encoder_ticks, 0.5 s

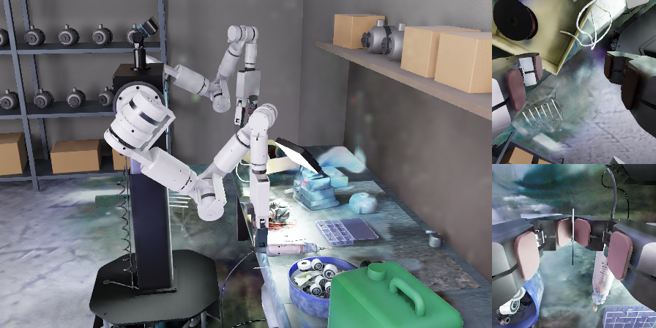R joints 138 -106 -77 -99 147 -141 -24, 378 -391 73, 1 0 -100, 3 100 1, 13. L joints -150 -73 113 -105 -69 148 -22, 443 440 259, -8 -2 -100, -65 -76 7, 102. Camera 134 -1829 914, 13 93 -34, 99 -14 0
3623,846,1172,925,3722,449,1771,13,347,1219,3331,849,1258,3733,1795,102

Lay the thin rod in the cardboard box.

3586,843,1179,923,3735,487,1778,22,347,1219,3331,849,1258,3733,1795,102
